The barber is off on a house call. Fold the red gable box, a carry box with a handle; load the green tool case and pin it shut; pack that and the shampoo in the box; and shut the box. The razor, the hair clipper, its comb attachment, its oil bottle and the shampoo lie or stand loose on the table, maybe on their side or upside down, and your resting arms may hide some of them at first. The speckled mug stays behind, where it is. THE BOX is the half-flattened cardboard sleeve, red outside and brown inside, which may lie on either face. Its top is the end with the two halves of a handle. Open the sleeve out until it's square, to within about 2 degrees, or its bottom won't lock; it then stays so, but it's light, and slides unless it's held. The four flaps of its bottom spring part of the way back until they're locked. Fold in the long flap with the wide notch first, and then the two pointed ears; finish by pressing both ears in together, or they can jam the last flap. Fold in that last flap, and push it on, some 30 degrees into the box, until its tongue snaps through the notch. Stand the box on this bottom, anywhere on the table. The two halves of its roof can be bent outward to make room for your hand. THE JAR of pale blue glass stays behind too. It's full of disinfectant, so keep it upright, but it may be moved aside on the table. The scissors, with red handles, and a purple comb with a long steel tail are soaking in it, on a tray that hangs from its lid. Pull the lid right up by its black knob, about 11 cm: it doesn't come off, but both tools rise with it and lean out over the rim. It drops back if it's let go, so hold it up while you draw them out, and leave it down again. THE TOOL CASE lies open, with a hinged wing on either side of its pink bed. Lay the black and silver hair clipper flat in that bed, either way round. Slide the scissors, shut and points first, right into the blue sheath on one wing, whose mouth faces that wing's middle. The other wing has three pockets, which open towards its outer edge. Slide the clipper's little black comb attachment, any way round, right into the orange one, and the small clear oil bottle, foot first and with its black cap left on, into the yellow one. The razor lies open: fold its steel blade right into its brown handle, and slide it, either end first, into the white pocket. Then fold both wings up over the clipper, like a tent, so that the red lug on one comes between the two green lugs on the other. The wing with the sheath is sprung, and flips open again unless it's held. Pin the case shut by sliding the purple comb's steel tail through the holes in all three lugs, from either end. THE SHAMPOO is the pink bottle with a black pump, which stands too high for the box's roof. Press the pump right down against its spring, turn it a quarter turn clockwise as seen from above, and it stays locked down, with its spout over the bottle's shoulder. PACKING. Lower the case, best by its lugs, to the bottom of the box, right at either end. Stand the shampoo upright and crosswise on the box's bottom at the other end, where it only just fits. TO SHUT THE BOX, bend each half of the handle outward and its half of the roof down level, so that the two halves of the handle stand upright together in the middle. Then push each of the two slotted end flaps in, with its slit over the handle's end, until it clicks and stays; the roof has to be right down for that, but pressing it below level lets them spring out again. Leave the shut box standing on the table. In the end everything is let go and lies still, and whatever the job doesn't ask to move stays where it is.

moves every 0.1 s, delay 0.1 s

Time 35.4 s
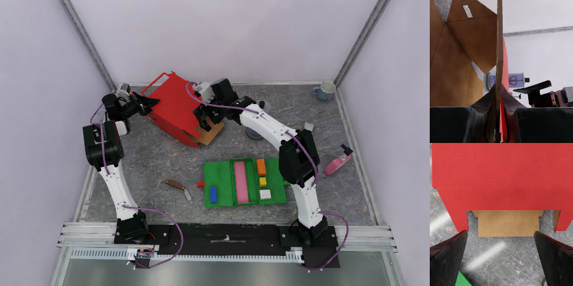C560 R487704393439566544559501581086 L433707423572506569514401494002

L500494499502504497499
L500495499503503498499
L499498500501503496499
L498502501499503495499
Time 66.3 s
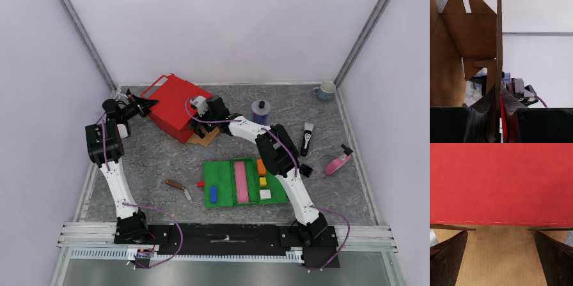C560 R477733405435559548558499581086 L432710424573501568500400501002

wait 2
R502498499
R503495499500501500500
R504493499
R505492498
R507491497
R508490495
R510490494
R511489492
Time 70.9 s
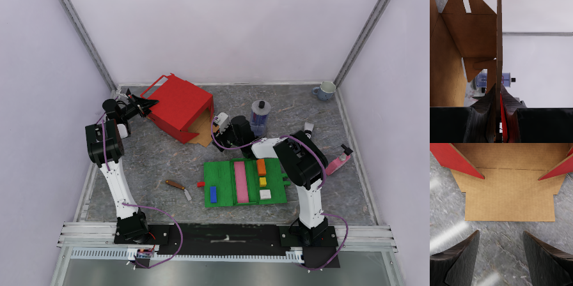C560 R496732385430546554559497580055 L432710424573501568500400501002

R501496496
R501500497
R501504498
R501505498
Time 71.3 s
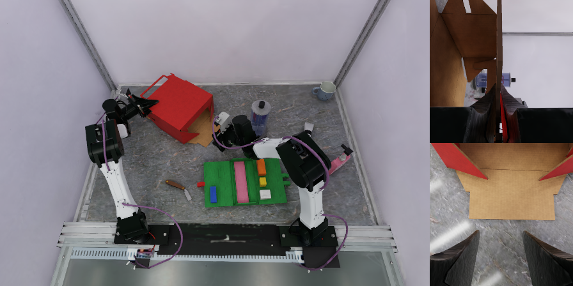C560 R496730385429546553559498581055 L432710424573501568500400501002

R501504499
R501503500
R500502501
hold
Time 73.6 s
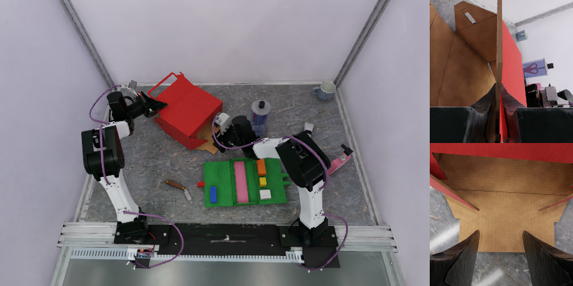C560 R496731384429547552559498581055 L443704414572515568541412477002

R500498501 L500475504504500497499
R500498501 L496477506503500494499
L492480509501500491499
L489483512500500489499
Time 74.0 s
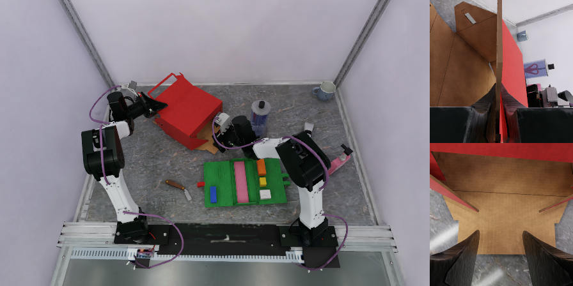C560 R496731384429547552559498581055 L444703414572515568539410479002

L487488514499501488499
L483490517498500488499
L482489517499500488499
L482490517498499488499
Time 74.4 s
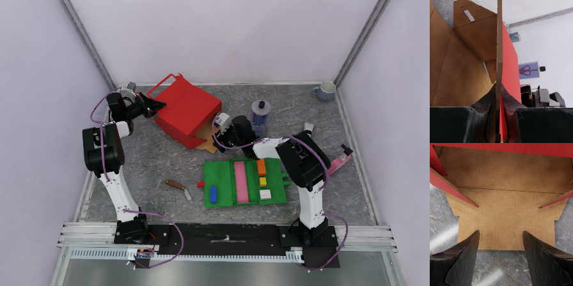C560 R496731384429547552559498581055 L441705417574512567530406484002

L481492517497499488499
L481494517497499488499
L480495517496499488499
L481496516496498488499
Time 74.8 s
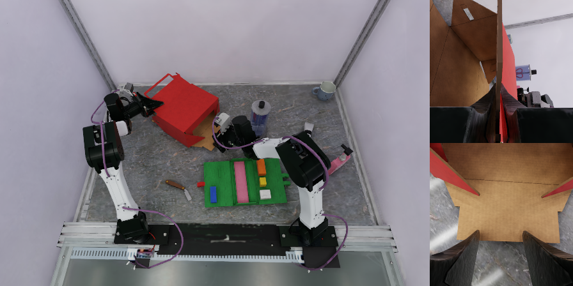C560 R496731384429547552559498581055 L437707420575508565520403489002

L484495513497498490499
L487493511498497493499
L489492509500497495499
L489493509499497495499
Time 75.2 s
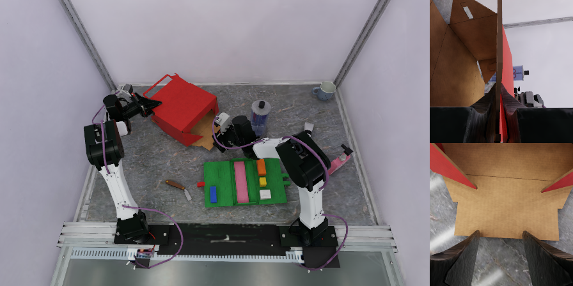C560 R496731384429547553559498581055 L436708421576506564514401493002

L489495510499497494499
L489497510498497493499
L488498510498497493499
L489499510497497493499
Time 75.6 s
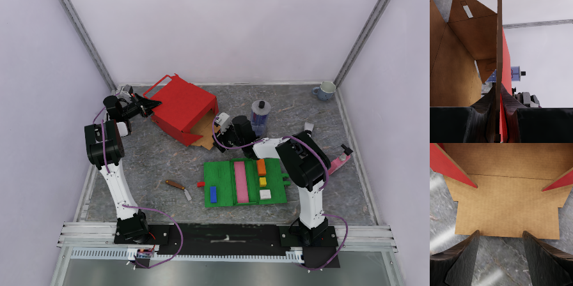C560 R496731384429547553559498581055 L436708421576504564510401495002

L489500510497497492499
L489501510496497492499
L489503510496497492499
L489502509496497493499
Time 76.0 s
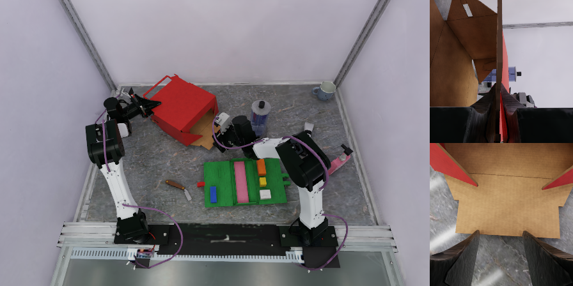C560 R496731384429547553559498581055 L435709421577502564505400498002

L490501509497497495499
L491500508498497496499
L491500508499497497499
L491500508499497497499
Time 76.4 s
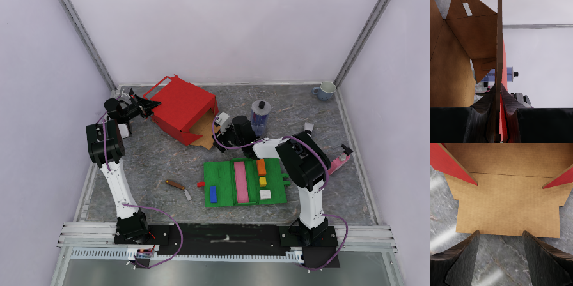C560 R496731384429547553559498581055 L435710422577501564502400500002

L491500508499497498499
L491500507499497498499
L493499505500497499499
L495499504
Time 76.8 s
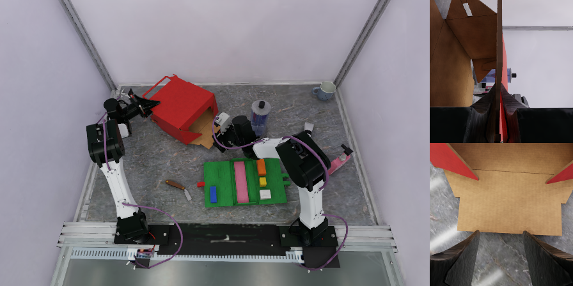C560 R496731384429547553559498581055 L433710423576501565500400502002

L497498503
L499498502
L500498501
L501498500
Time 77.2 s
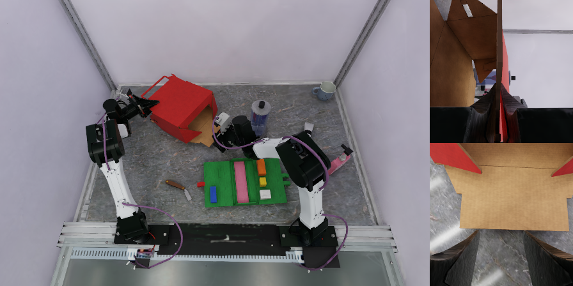C560 R496731384429547553559498581055 L432710424575501566499400502002

L501498500
L501498499
L501498499
L501498499
L501498499
L501498499
L501498499
L501498499
hold
L501499499
L501498499
L501498499
R502503499 L501498499
R505505498
R505509497
R505513497501500501500
R503517496
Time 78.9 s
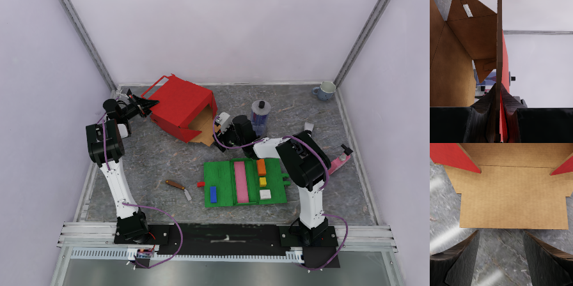C560 R497730385429546554559498580055 L432710424575501567499400502002

R502522494500500501500
R502523494
R503524493
R504524492496499499500
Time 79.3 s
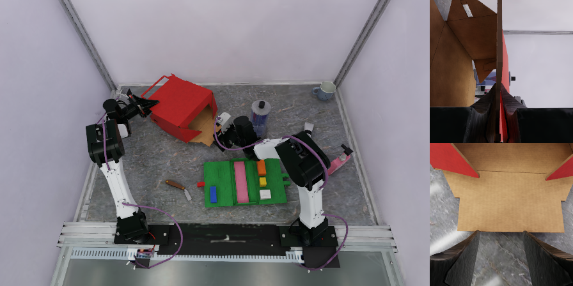C560 R496730386428542555560496580055 L432710424575501567499400502002

R502522493497499499500
R500523494497499499500
R498522495497499500500
R496516497
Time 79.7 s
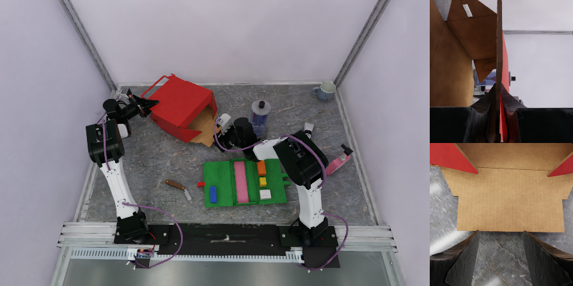C560 R496733386428543555560496580055 L432710424575501567500400502002

R494512498499499501500
R493510499
R494508500
R495506500
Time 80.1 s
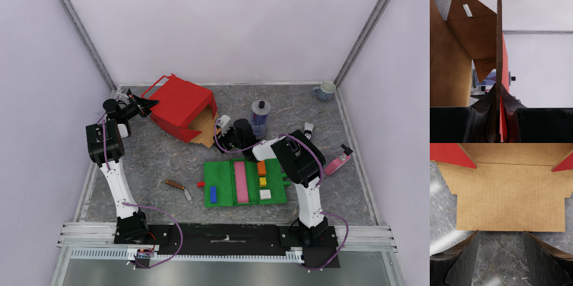C560 R496735386428543555560497580055 L432710424575501567500400501002

R496504501
R495503500
R496503501
R495503500
R496503501
R497501500
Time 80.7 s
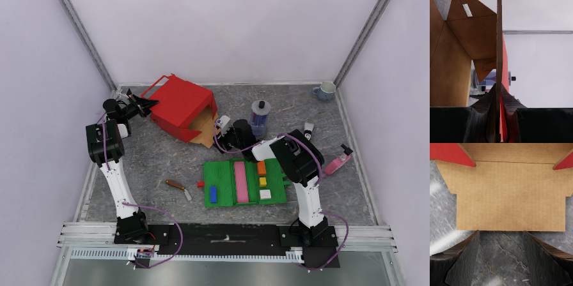C560 R496736387428543555560497580055 L432710424575501567500400501002

R497499499
R498498499
R498499499
R498499499
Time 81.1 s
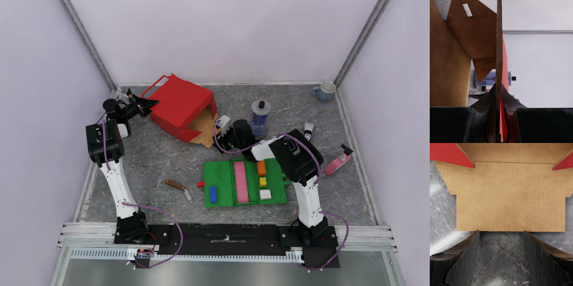C560 R495736387428542555560497580055 L432710424575501567500400501002

R498500499
R499500498
R499500498
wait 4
R501496499
R501490499499500499500
R502485499
R502480499498500498500
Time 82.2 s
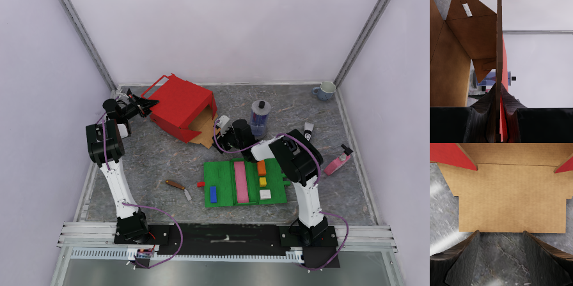C560 R495736387428543554559498580055 L432710424575501567500400501002

R505471497498500497500
R508464495498500497500
R514461491498500495500
R519464488497500494500
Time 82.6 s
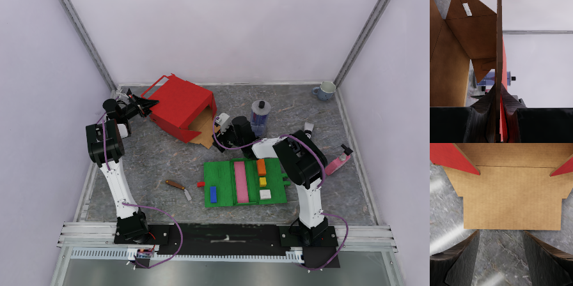C560 R496730385429546553559499580055 L432710424575501567500400501002

R524468486496500492500
R527472485495501491500
R521481488496500493500 L504500498503500505499
R516489493497501494500 L508498496506500510499
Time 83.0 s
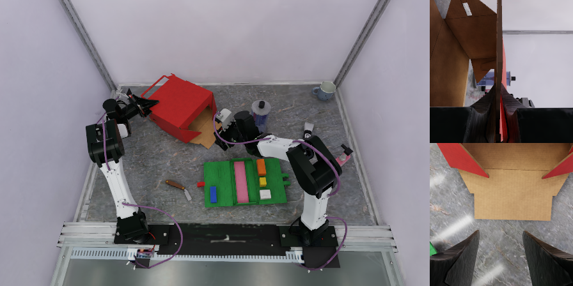C560 R499721381430551551558499581055 L432710424575501567500400501002

R513496498498501496500 L511497494508500514499
R511499499499501496500 L512496494509500515499
R510497501 L514495495509500514499
R509495502 L514496495509500513499
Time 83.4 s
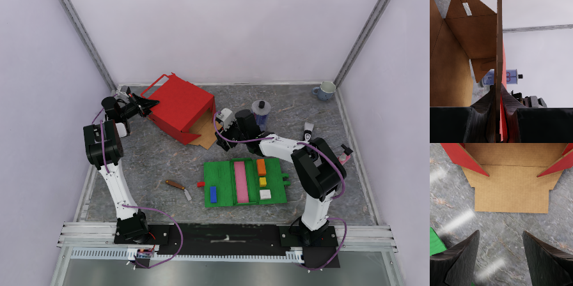C560 R501721379432554549558500581055 L434706421574504567512401493002

R508494502 L513496495508499512499
R505493502 L512495495507499512499
R502493502 L512494495507499512499
R501496502 L513493495507500511499
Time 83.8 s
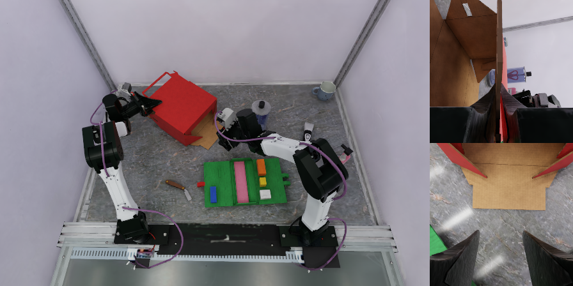C560 R503720380432554550559498581055 L438703419574507567522403486002

L514494494507500511499
L513496494506500510499
L513497494506499510499
L511498496505500509499
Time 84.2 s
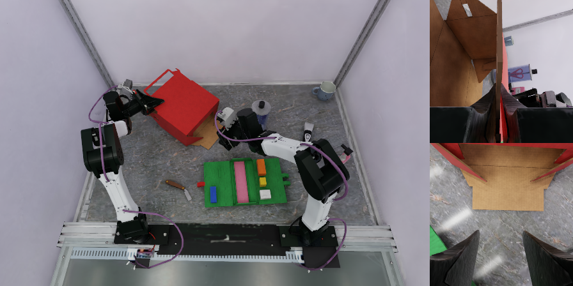C560 R503719380433554550559498581055 L441699416573509568530407480002

L510499497504500508499
L507502499503500505499
L506503499502500505499
L507502498503500505499
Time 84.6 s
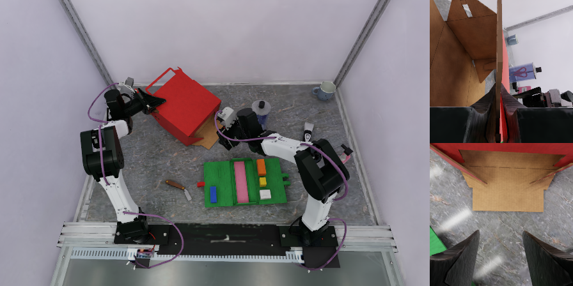C560 R503719380433554551559498581055 L443697415572510569535409477002

L508501497503500505499
L509500497503500505499
L508501498502500504499
L505503500501500503499
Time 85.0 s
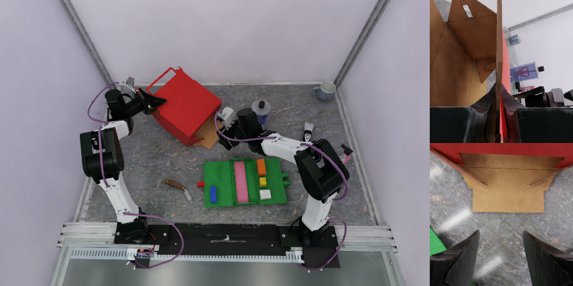C560 R503719380433554551559498581055 L445696414572511569538411475002

L503504501
L503505501
L503505501
L503505501
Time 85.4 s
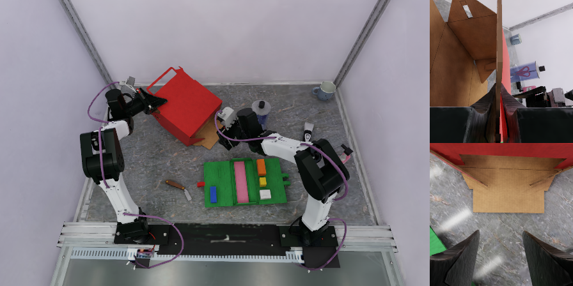C560 R503719380433554551559498581055 L445696414571511569539412474002

L503504501
L502504501
L502504500
L501503500
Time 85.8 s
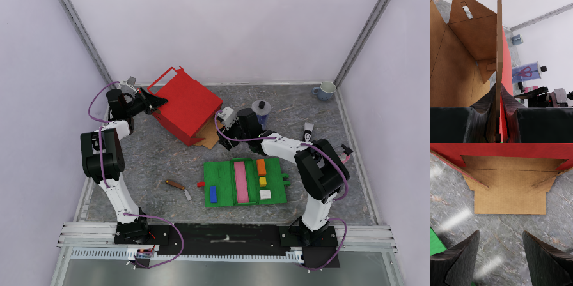C560 R503719380433554551559498581055 L445696414571512569540412474002

L501503500
L501502500
L500502500
hold
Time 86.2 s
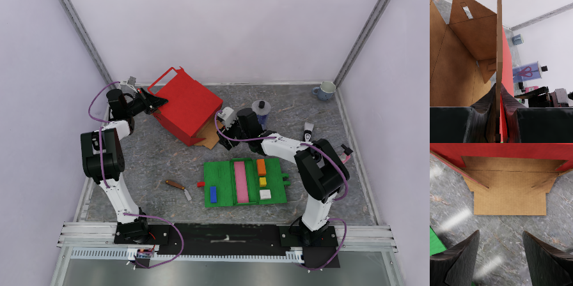C560 R503719380433554551559498581055 L445697414571512569540412474002

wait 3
L498504503498501497499
L495507506496501494499
L493509508494501491499
L491509511493501489499
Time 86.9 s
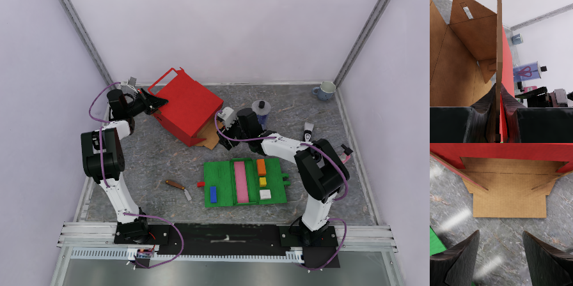C560 R503719380433554551559498581055 L446699415572513569537410478002

L490505512494500489499
L488500512496500490499
L484496513498500490499
L482495514499500491499
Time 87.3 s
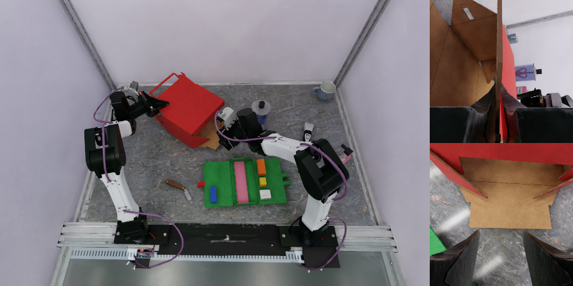C560 R503719380433554551559498581055 L445704417573513567528405487002

L479495515500500492499
L479494514500499492499
L478494514501500493499
L479494513501500493499
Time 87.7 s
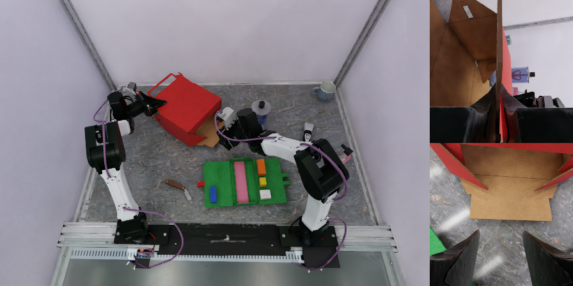C560 R503719380433554551559498581055 L441706420574510566520402493002

L479495513501500493499
L479496512500500493499
L483495509501500495499
L486493507502499497499
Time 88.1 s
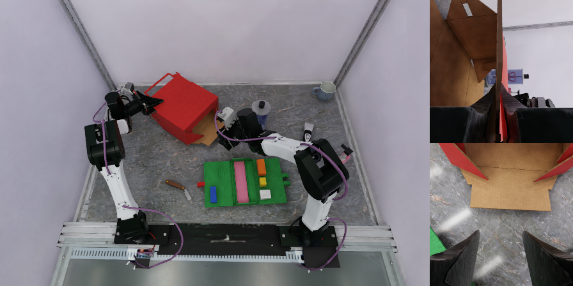C560 R503719380433554551559498581055 L437707423575508565514401496002

L489492505503499499499
L491492504504499499499
L491493505504499500499
L491493505504499500499
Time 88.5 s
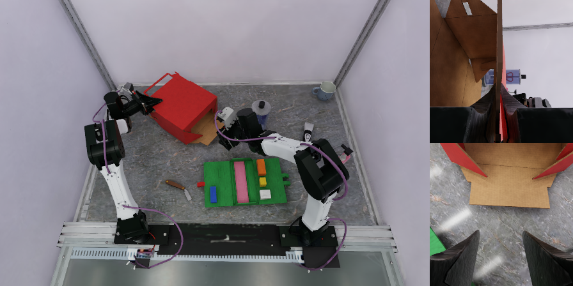C560 R503719380433554551559498581055 L437706423576507565512401496002

L491494504504498500499
L493499503502498499499
L495503502499499497499
L498508503497500495499
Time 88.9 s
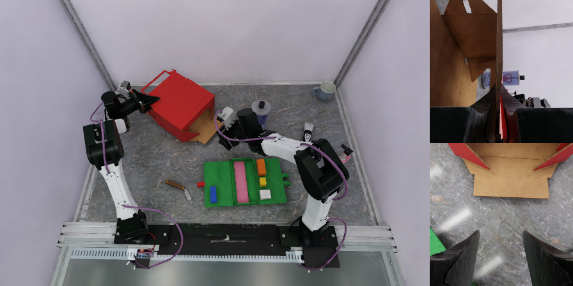C560 R503719380433554551559498581055 L434705424575505567512401493002

L499510503496500494499
L499509502495500494499
L499508501495500495499
L499507501496501495499
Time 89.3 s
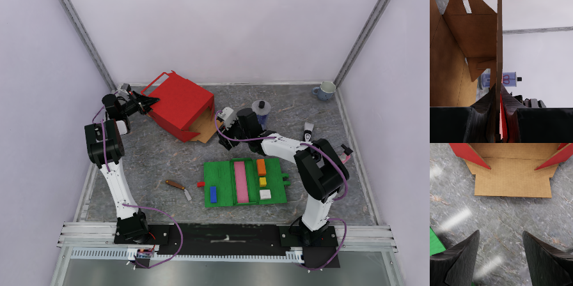C560 R503719380433554551559498581055 L433708425574503567506400498002

L499507502496501494499
L500506501497501496499
L501503500497500497499
L501502500
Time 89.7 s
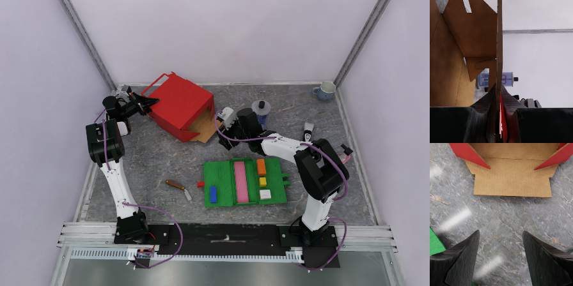C560 R503719380433554551559498581055 L432709425575502566502400500002

L502502500
L501502500
L501502500
L501502500
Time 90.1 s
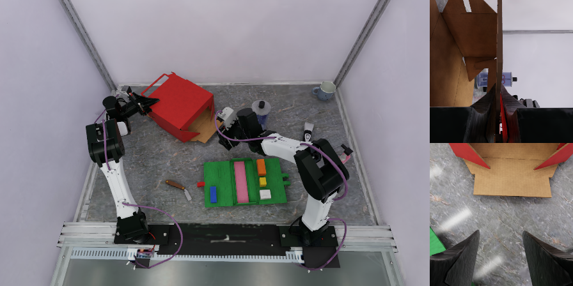C560 R503719380433554551559498581055 L432709425575502566502400501002

L501502500
L501502500
L501502500
L501502500
L501502500
L501502499
L501502499
L501502499
L501502499
L501502499
L500502499
L500502499
L500502499
L501502499
L500502499
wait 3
R494496512500502501515
R488492523501505502515
R485490535501507502523
R487491538501509502513
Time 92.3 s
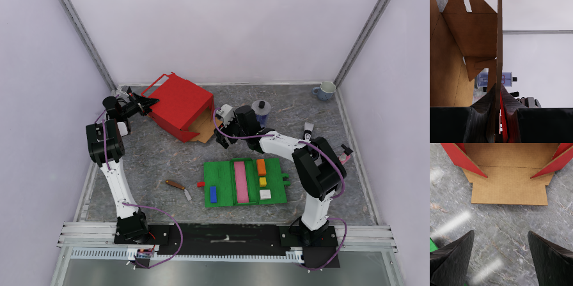C560 R499717386432551553560497580072 L432709425575502566502400501002

R492497538500509500513
R497503538498508499505
R501507539497508499500
R504510540497507498500
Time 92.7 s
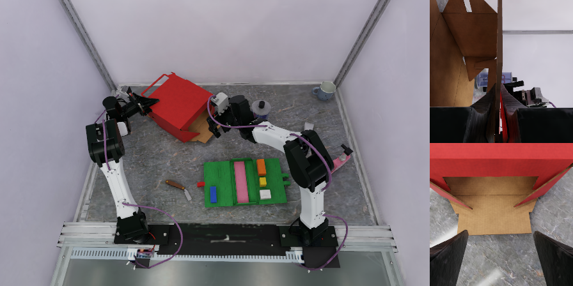C560 R495714399433547558564497576085 L432709425575502566502400501002

R505512539496506498500
R504512539497505498500
R502514536497504498500
R501516532496504498500
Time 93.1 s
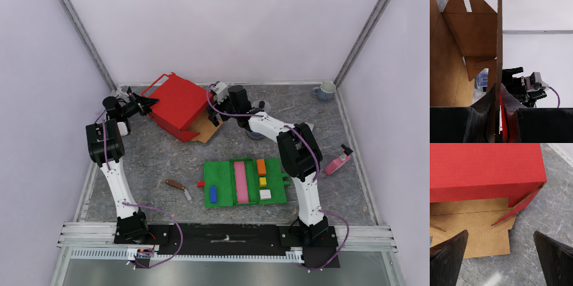C560 R495715414436546562568497573085 L432709425575502566502400501002

R498522521496503497500
R495526513496502497500
R493529505496501497500
R493527503496501498500
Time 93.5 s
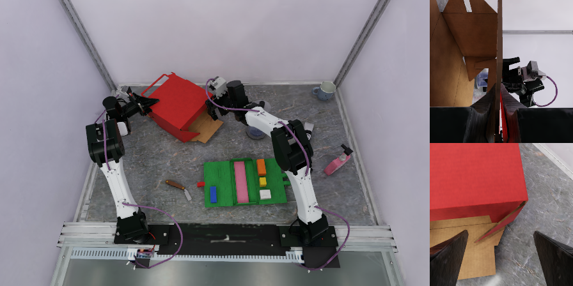C560 R493720421437547562569497572085 L432709425575502566502400501002

R494522503497502498500
R497513502498502499500
R496508502
R495506502
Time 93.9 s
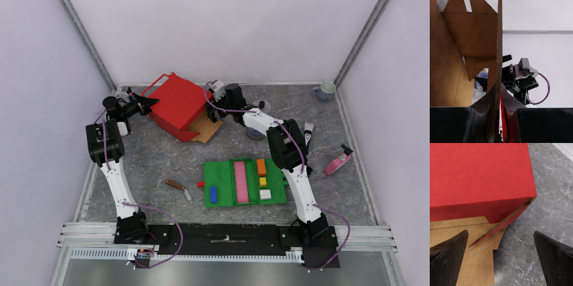C560 R493726422438549561570499572085 L432710425575502566502400501002

R494508503
R493510503
R493511502
R492510502
